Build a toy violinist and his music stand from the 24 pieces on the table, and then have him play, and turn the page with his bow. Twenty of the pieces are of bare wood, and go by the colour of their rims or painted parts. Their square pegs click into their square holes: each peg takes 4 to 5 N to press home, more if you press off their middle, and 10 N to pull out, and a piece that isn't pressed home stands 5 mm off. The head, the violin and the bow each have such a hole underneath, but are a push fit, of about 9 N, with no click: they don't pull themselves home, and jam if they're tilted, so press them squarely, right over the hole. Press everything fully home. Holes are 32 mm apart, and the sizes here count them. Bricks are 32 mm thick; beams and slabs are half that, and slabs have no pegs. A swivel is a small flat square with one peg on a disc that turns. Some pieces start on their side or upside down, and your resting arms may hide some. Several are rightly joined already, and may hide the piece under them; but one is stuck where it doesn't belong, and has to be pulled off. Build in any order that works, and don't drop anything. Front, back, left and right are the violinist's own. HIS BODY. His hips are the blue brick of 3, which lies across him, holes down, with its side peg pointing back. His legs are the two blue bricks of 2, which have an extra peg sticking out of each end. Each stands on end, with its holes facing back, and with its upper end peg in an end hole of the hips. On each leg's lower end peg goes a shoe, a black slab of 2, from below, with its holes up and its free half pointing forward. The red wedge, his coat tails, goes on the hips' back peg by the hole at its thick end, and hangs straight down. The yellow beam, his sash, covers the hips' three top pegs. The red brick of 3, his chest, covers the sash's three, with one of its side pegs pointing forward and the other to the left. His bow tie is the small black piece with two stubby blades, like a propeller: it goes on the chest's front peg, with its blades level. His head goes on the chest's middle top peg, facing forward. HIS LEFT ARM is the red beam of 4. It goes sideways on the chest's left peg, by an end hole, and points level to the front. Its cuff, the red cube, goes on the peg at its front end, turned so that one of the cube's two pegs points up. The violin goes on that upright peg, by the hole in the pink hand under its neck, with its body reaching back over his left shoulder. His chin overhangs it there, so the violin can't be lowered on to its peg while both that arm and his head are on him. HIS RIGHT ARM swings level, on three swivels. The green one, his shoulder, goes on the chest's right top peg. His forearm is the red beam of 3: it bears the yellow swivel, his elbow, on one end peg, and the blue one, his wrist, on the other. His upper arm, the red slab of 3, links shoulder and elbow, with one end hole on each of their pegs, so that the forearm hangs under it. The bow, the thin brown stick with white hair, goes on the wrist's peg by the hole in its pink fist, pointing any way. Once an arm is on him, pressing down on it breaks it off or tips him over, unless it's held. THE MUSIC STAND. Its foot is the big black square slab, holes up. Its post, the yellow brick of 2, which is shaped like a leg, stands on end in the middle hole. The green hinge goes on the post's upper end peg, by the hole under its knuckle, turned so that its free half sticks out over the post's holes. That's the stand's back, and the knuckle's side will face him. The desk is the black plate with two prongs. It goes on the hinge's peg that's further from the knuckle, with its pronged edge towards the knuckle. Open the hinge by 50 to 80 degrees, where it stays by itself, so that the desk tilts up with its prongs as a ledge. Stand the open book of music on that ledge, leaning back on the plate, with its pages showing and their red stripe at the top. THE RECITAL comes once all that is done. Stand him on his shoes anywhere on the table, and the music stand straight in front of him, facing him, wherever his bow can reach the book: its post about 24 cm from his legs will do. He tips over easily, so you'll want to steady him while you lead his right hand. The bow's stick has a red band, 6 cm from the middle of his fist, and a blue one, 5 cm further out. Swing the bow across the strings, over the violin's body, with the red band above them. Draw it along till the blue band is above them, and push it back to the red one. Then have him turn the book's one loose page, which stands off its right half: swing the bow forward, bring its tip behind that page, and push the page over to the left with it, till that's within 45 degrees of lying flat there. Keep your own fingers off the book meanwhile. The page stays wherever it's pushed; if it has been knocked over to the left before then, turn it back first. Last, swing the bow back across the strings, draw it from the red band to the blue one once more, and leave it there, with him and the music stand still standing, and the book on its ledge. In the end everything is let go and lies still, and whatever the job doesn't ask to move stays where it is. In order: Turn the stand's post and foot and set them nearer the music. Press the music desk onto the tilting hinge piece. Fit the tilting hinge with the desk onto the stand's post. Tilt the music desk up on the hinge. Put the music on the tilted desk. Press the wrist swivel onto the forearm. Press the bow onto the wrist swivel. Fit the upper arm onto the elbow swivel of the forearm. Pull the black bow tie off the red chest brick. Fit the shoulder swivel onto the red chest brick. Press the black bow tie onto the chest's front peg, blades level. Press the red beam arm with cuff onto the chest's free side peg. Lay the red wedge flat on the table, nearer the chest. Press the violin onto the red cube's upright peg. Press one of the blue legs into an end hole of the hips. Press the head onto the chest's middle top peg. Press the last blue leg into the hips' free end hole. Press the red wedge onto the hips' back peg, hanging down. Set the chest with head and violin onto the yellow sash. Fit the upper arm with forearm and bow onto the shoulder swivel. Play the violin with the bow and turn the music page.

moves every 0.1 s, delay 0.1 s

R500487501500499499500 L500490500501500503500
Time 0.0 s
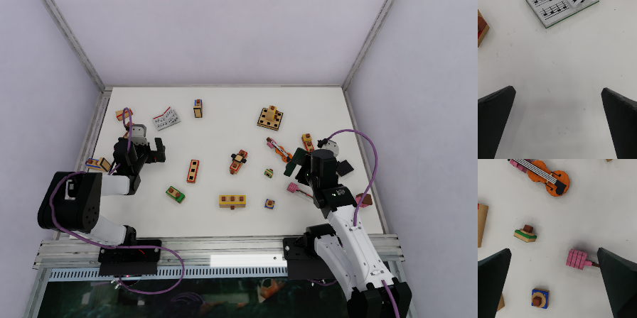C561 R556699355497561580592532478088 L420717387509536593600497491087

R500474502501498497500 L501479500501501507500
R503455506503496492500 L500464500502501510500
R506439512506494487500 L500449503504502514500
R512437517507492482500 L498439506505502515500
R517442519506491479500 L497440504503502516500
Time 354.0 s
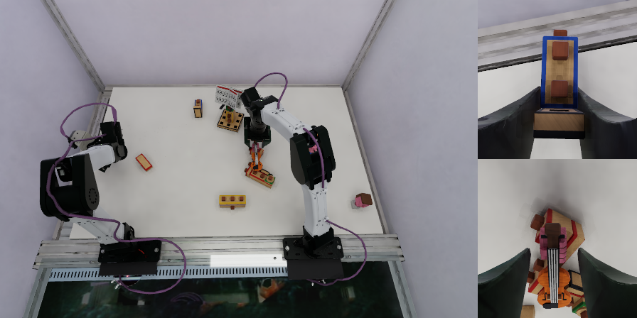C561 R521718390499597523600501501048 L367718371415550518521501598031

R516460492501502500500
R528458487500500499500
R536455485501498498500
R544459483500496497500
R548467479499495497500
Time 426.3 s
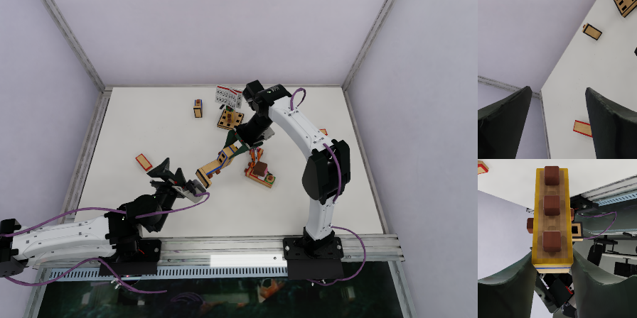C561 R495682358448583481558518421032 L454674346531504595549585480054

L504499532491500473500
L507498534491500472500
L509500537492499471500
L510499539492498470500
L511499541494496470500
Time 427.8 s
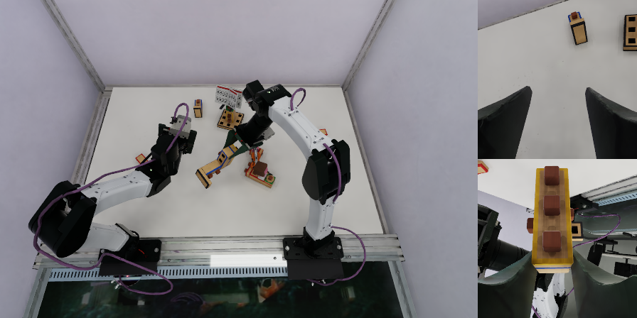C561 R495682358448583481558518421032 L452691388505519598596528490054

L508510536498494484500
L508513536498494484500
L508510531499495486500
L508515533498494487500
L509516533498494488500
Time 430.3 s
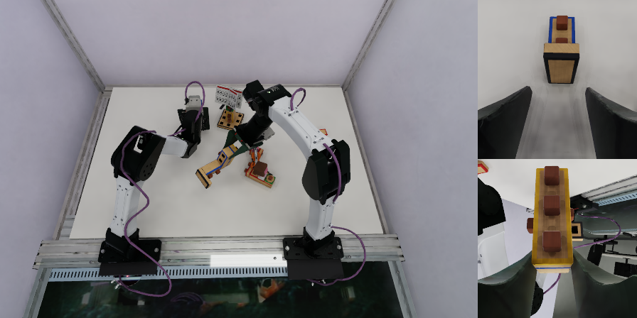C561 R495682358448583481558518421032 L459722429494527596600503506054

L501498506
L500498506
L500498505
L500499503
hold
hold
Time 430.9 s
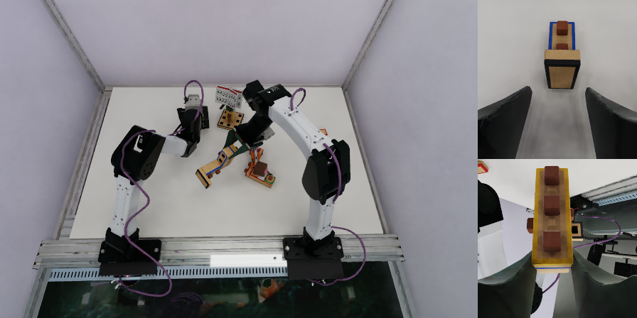C561 R495682358448583481558518421032 L459722430495526596600502505054

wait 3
L501502504
L501504508
L501506511
L500508512
L498509512
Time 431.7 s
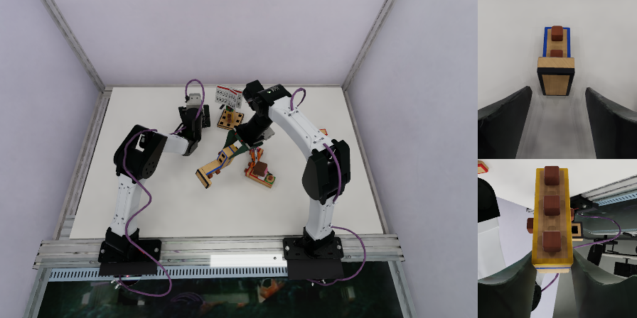C561 R495682358448583481558518421032 L460722433495525597600501505054

L497509512
L497510512
L497511511
L498510507497500501500
L497510505496500502500
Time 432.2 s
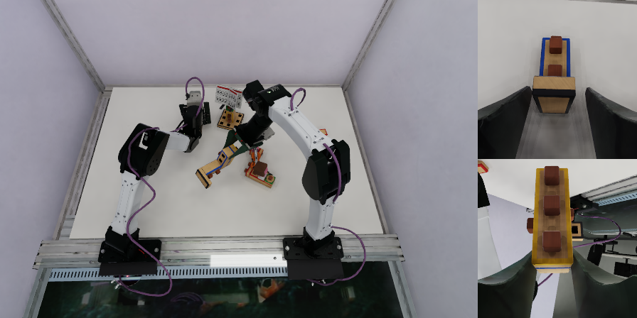C561 R495682358448583481558518421032 L460724438495523597600500505054

L497510504496500502500
L497510505497500502500
L497512506497500502500
L496514505496500502500
L496513506496500502500
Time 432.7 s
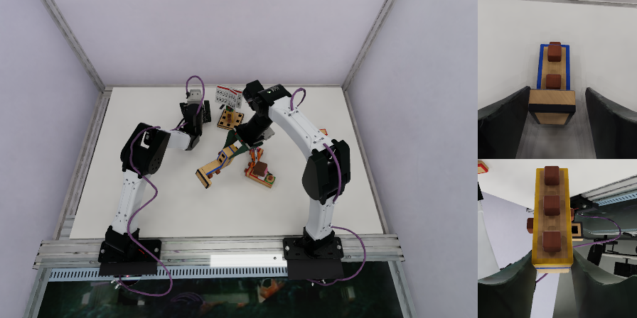C561 R495682358448583481558518421032 L460725441495523597600499505054

L496510503496500502500
L497508501497500502500
L497507498497500502500
L498507498497500502500
L498507498497500502500
L498507498497500502500
L498507498497500502500
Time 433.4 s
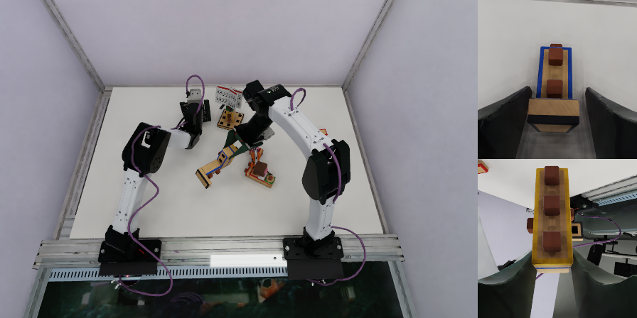C561 R495682358448583481558518421032 L460727443495524597600500505054

L498505498497500502500
L498503499
hold
hold
hold
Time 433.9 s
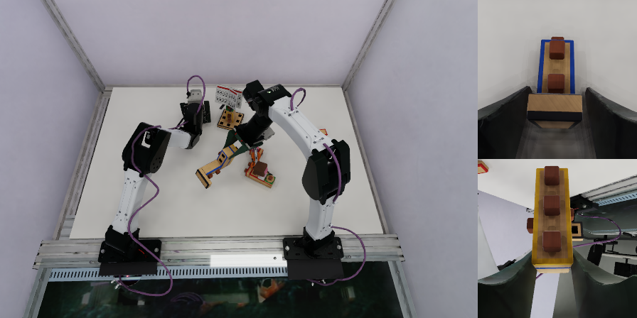C561 R495682358448583481558518421032 L460728443495527596600501505054

hold
L499499500501500500460
R500501500 L499499500501500500460
L499499500501500500460
L500499500501500500470
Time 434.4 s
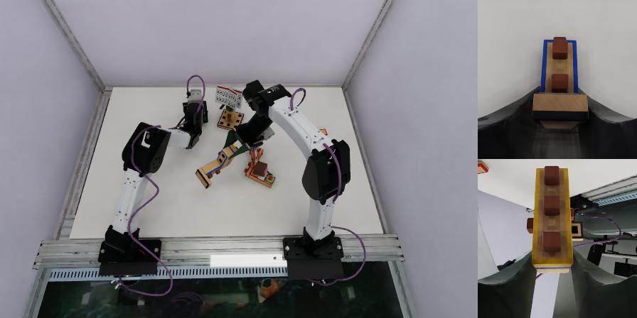C561 R495682358448583481558518421032 L459728443495527596600502505031

L500499500501500499470
L500499500501500499470
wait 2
L500494500
L501489499
L501483499
L501477499
L501469499
L501462499
L499448500
L498435501
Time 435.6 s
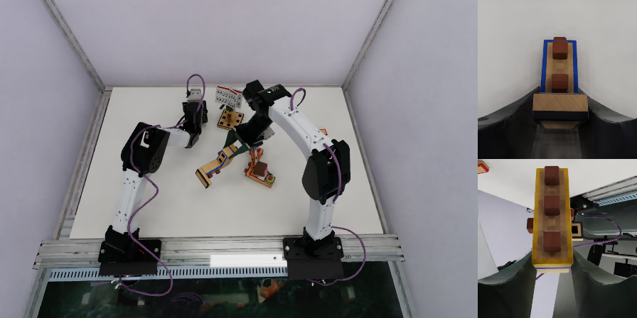C561 R495682358448583481558519421032 L459728442494529596600503505031

L497437502503500498490
L494432504503499498490
L491431506503498498490
L491435505503498499490
L488432503504498499490
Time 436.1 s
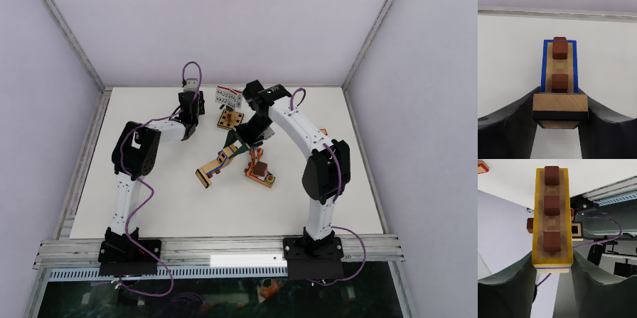C561 R495682358448583481558519421032 L457714443493529595600503506031

L485430501505498500490
L483428500506498500490
L481425496510499503490
L480424492513501505490
L480424488515502508490
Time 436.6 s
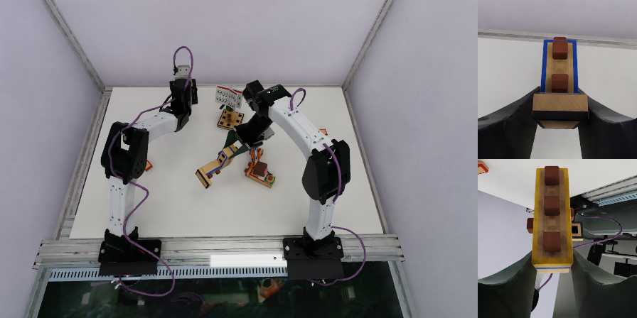C561 R495682358448583481558518421032 L450698444490526596599505509031

L482432478517503511490
L484438472518504514490
L490449474516504513490
L494450470517503515490
L496449466518503517490
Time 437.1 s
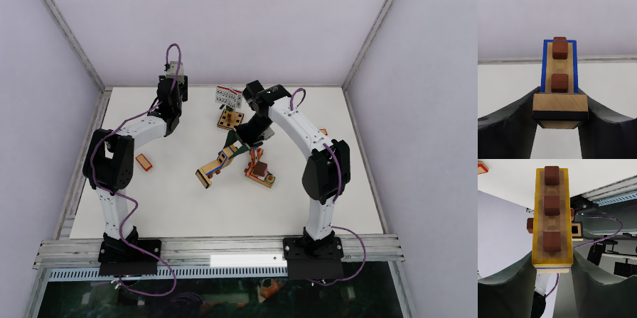C561 R495682358448583481558518421032 L443683437491512599598518507031

L497456467516502514490
L500456463515501515490
L505456459515501516490
L505463459513501516490
L506467455511500516490
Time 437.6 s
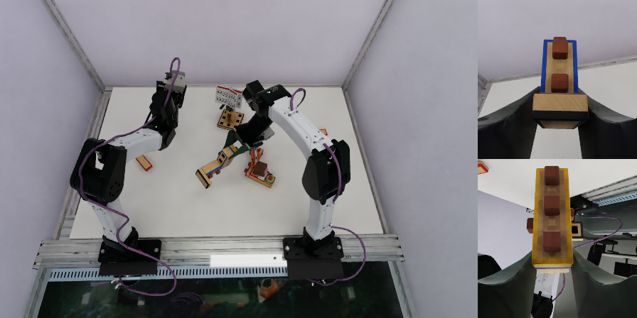C561 R495682358448583481558518421032 L442677425493500600593537507031

L505469455511499517490
L504474454509498516490
L506477452508499517490
L507479451507499517490
L506482451506499517490
